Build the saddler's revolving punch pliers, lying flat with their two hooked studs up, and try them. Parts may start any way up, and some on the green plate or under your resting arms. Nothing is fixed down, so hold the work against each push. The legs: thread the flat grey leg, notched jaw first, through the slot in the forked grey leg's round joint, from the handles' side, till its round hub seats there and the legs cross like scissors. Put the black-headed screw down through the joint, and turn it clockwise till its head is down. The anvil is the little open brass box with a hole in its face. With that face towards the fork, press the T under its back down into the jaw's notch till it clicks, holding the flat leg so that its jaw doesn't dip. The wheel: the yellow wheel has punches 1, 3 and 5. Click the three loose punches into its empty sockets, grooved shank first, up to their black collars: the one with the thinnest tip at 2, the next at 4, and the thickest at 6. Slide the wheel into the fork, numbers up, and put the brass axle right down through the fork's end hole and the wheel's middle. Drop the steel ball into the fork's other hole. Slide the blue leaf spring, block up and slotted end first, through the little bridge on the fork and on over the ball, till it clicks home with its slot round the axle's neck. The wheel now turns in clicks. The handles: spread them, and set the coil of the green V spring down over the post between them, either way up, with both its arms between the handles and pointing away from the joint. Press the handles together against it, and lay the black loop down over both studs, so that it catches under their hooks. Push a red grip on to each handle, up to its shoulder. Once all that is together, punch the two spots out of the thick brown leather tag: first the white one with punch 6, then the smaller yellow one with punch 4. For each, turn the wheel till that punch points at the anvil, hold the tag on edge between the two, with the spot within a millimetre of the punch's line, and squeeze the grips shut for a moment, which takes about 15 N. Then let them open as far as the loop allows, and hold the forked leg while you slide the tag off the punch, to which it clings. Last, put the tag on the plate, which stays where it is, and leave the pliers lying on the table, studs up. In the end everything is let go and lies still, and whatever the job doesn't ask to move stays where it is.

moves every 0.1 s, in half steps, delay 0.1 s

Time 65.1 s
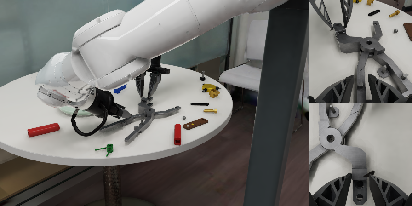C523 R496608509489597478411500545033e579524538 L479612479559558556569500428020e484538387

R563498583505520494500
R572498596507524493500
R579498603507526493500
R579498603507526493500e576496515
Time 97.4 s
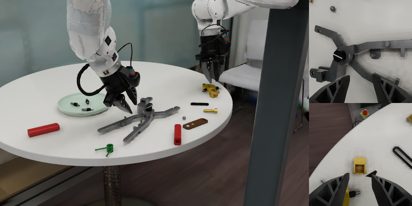C523 R557605538512598486424500435037e623515543 L484607481537585537475547415031e476500398

R496496498 L484506487484440463500
R496496498 L485508486481442462500
R496496498 L484508487480444460500
R496496498e492488503 L486508488480444458500e500534478
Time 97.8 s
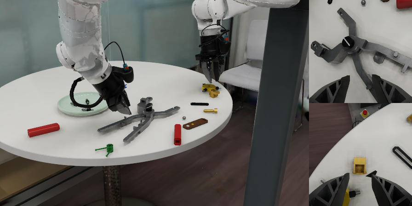C523 R556605538512598486424500435037e623515543 L481608479543579543525535410031e476504395

R496498498e492486503 L483508490480444458500e501538477
L486506490479444456500
L486506490481454462500
L490504492483464468500
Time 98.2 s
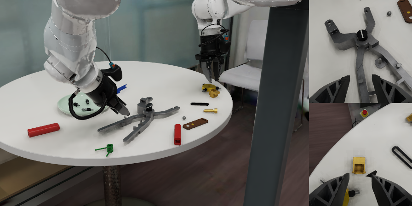C523 R556605538512598486424500435037e622513543 L478609477548573549564509424031e476510393

L494504495490480482500
L497502500499494496500
hold
hold
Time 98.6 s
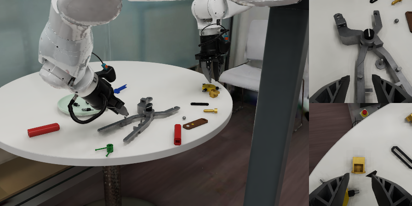C523 R556605537511598486424499435037e622514543 L477609476549571550571501429031e476512393

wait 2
R505522497500504497500 L512516511
R511544492499508496500 L525532522498500497500
R516550491499506496500 L530536523
R514544495 L525530522
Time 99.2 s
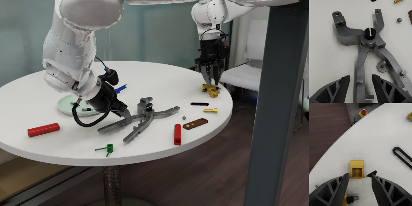C523 R557611536512598485422500438037e621515543 L481614479550571550571500429031e476514395

R508532497 L516520516
R506524498 L512514511
R503512500 L505506507
R504504502 L502504503
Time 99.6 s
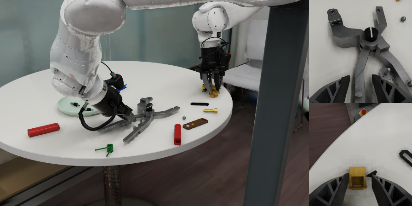C523 R558616535512598485422500438037e620516543 L483617481550571550571500429031e477517398

R504502502500502500463 L500500503500500500468
R504502502500502500463 L501500502500500500468
R504502502499502498477 L501500502500500500481
R504502502500500497479 L501500502500500500489
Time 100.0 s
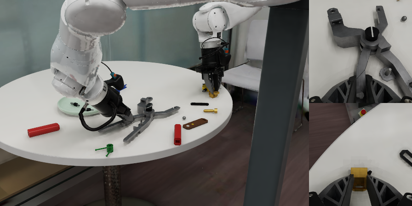C523 R558616535512598485421500438022e620516543 L483617481550571550571500429012e477517398

R502502503502500499479 L501500502500500500489
R502502503500500500479 L503500500500500500489
R502490503
R504478502
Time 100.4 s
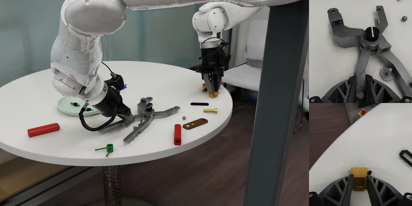C523 R558615535512598484421500439022e619516543 L483617482550571550571500429012e477517398

R481460487500498500490
R457448469499496498490
R425450445499492498490
R406456432497492500490
